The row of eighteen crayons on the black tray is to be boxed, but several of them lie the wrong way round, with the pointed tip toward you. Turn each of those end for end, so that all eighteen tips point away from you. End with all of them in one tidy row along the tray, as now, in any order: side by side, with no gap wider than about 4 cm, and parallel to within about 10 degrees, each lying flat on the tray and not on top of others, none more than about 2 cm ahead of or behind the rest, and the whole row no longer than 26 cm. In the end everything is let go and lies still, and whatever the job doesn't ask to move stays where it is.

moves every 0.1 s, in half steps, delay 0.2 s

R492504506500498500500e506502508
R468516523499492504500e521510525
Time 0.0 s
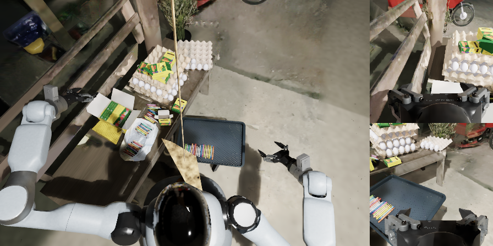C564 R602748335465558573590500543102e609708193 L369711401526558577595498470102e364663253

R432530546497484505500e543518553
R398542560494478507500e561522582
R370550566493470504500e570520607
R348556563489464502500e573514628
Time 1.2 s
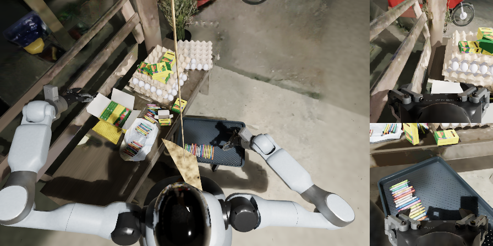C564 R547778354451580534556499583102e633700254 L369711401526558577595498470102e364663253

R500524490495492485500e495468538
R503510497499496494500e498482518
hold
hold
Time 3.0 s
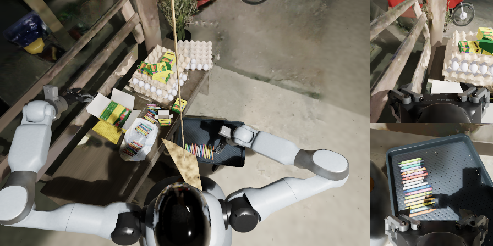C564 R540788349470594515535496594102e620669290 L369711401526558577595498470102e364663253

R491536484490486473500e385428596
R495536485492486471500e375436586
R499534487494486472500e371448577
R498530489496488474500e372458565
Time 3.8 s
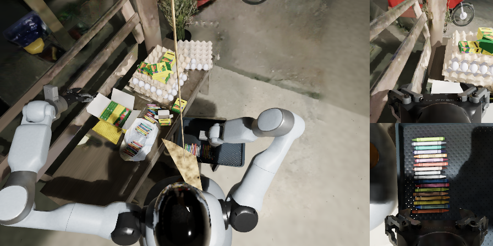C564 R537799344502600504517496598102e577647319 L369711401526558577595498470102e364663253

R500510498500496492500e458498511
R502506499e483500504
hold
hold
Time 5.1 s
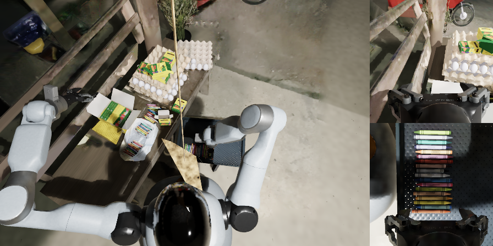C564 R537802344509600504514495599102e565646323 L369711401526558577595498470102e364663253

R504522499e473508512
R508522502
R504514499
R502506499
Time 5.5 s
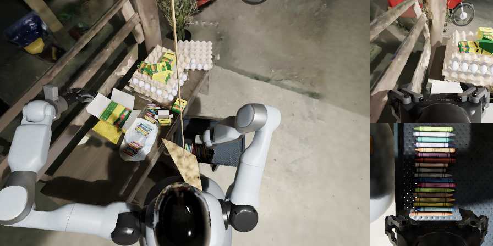C564 R538807344509600504514495599102e562648325 L369711401526558577595498470102e364663253

R500502500
R500502500500500500480
R500502500500500500480
R500500500500500500485
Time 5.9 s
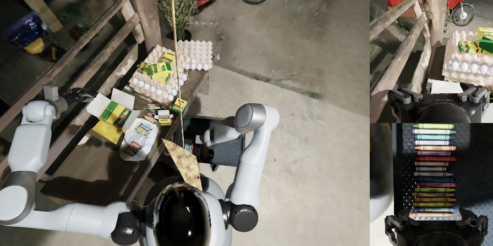C564 R538808343509600504514495599098e562649326 L369711401526558577595498470102e364663253

hold
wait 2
R499488498500500500506
R499476498
R499478498498484500500
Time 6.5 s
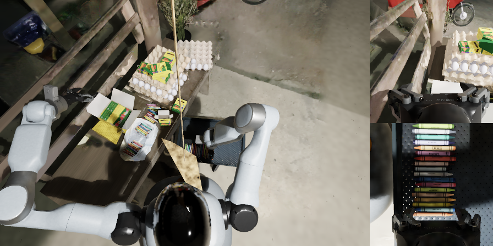C564 R538807344509600504514495599086e562648326 L369711401526558577595498470102e364663253

R498484500496466499500
R500492498493432496500
R502496499491402496500
R505498497489392495500e486494497
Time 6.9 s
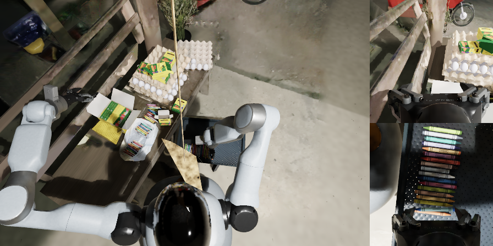C564 R537804344508600504486497599086e560645324 L369711401526558577595498470102e364663253

R509498498491394494500e502498499
R500498500490396498500
R501500494489394495500
R506498501491394494500e494498499
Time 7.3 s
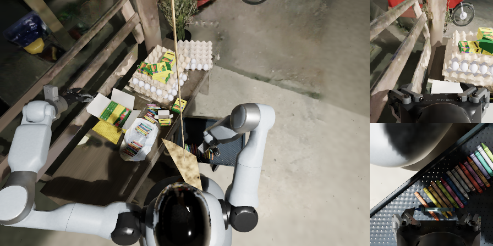C564 R537804344507600503418504558086e555644324 L369711401526558577595498470102e364663253

R503498503491394496500e514502501
R498498501490394498500
R496500499490394498500
R502498500491394496500e522506503
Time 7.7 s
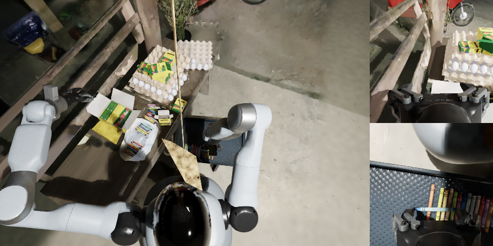C564 R537804344508600503402509480086e554643324 L369711401526558577595498470102e364663253

R504498501491394496500e540510503
R492500500490394500500
R493502496488394497500
R499500498493424496500e516508502
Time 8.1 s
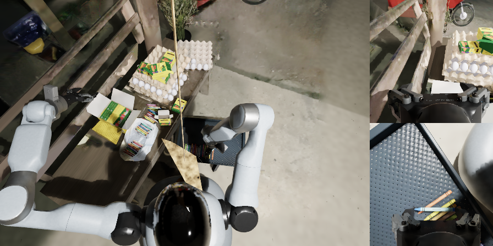C564 R537804344509600503448507415086e556644324 L369711401526558577595498470102e364663253

R502500500497452497500e534510504
R494502499498480501500
R493502494
R497500497
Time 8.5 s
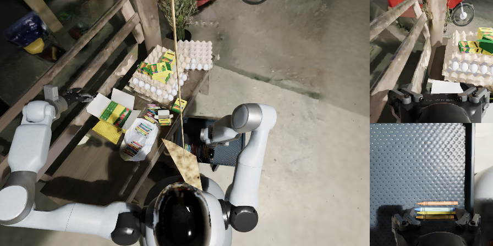C564 R537804344510599504486505401086e558645324 L369711401526558577595498470102e364663253

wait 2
R500504500
R504506501
R506514501e531522509
R505520503e534530512
R498518501
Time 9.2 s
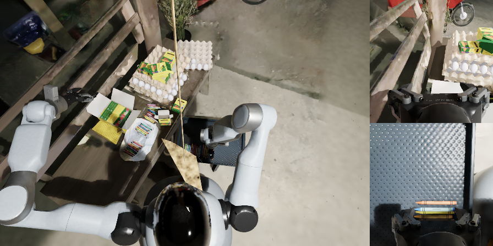C564 R538805344510599503486505401086e559647325 L369711401526558577595498470102e364663253

R498508501
R499502504502498500517
R499500504502498500517
R500500502500500500513
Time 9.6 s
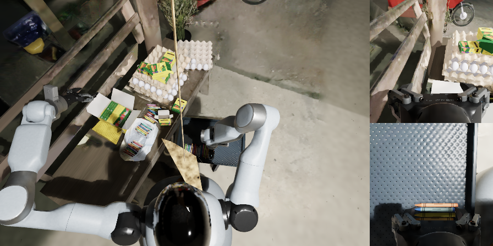C564 R537807344510599503486505401089e563649326 L369711401526558577595498470102e364663253

hold
hold
hold
hold
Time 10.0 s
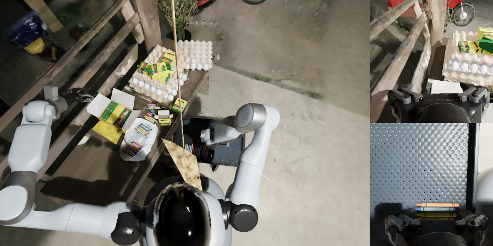C564 R537807344510599503486505401102e563649326 L369711401526558577595498470102e364663253

R498492500
R498484500
R477486503e499496498
R460494505e488506506
R453500509
R473500508
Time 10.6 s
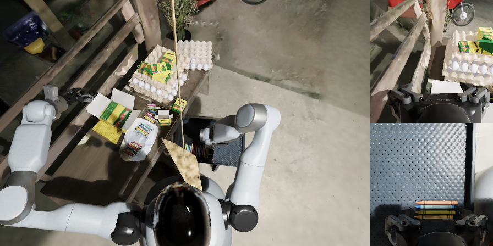C564 R534805344510599503485504401102e562649326 L369711401526558577595498470102e364663253

R480500506
R480502506
R476502507
R482502506
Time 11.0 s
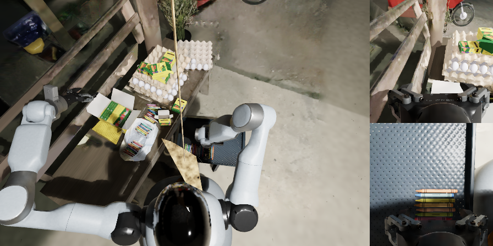C564 R529806345509600503485504401102e559650327 L369711401526558577595498470102e364663253

R486502505
R489502504
R489500504
R489500504
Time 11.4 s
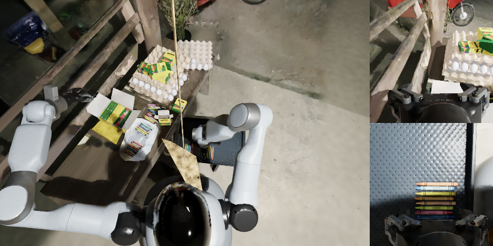C564 R526806346509600503485504401102e557651328 L369711401526558577595498470102e364663253

R488502506
R493502504e505508503
R497500503e508506502
hold
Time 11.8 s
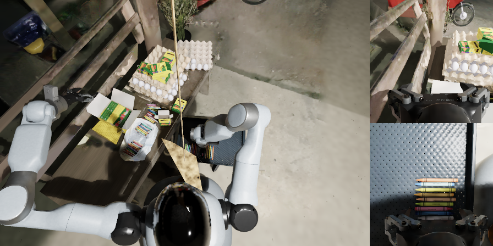C564 R524806346510599503486504401102e556651328 L369711401526558577595498470102e364663253

hold
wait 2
R500502502
R500506502
R500512500
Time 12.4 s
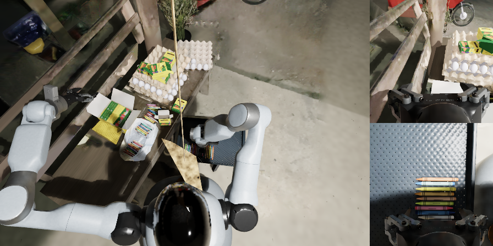C564 R524806346510599503486505401102e557652329 L369711401526558577595498470102e364663253

R502516500
R502512500
R502506500
R502502500500500500479
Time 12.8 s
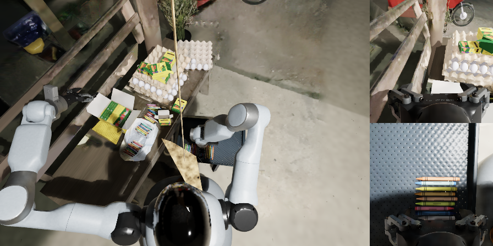C564 R524808346509600503485504401102e557653330 L369711401526558577595498470102e364663253

R500502500500500500479
R502502500500500500484
R500502500500500500495
hold
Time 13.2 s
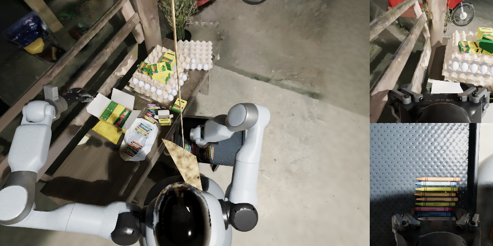C564 R524808347509600503485504401085e557653329 L369711401526558577595498470102e364663253

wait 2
R500490500500500500506
R499478498
R499476498502516500500
R497484497504534501500
R498492500508568502500
R497496497509598504500
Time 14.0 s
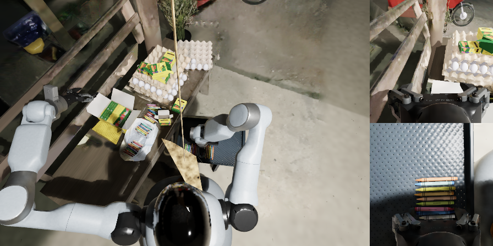C564 R524805347510599504473506404085e559652329 L369711401526558577595498470102e364663253

R499500494509608506500e515504499
R499500496509608504500e513504499
R504498499510606502500
R499500498511608505500
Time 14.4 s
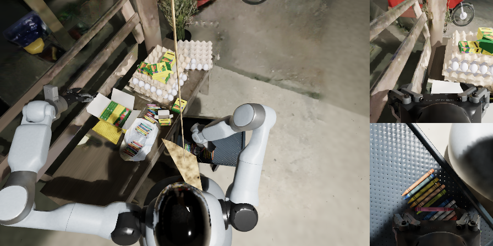C564 R524805347510599503414510450084e563654329 L369711401526558577595498470102e364663253

R499500498511606505500
R499500494509606506500
R497500495509606506500
R497502493509606506500
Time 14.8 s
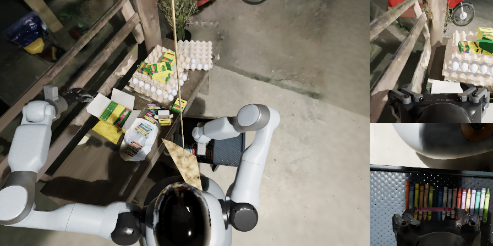C564 R525805347509599504405508529084e568657329 L369711401526558577595498470102e364663253

R494502492509606506500
R493502494509608506500
R491500494509606506500e489494502
R491500494511606507500e432444503
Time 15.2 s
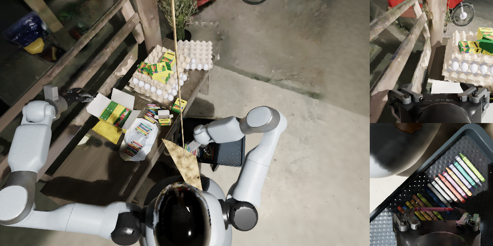C564 R526805347510599504455501589084e575662329 L369711401526558577595498470102e364663253

R508496510513588499500e416430499
R520496513511576496500e439450496
R518496512507544496500e468472497
R510496509505508497500
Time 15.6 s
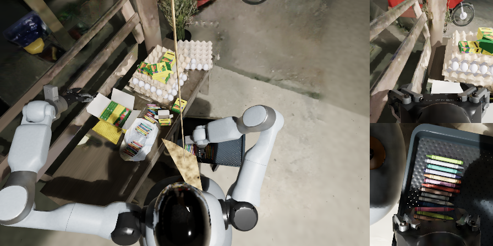C564 R523805345508600503511496599084e571659329 L369711401526558577595498470102e364663253

R501498502
hold
hold
hold
